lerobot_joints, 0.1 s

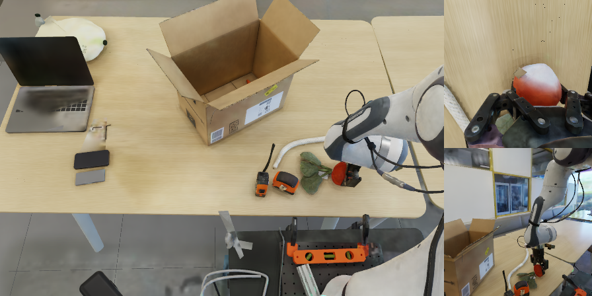R joints 0 21 -7 -149 11 162 -102, 383 -62 29, -12 2 -99, -99 10 12, 69. Camera -5 343 972, 46 0 -89, 1 -100 1
{"j1.pos": 0.1, "j2.pos": 20.8, "j3.pos": -7.3, "j4.pos": -149.3, "j5.pos": 10.5, "j6.pos": 162.4, "j7.pos": -101.6, "grip.pos": 78}

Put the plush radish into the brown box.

{"j1.pos": 2.0, "j2.pos": 13.6, "j3.pos": -10.2, "j4.pos": -150.4, "j5.pos": 7.1, "j6.pos": 156.4, "j7.pos": -99.1, "grip.pos": 33}
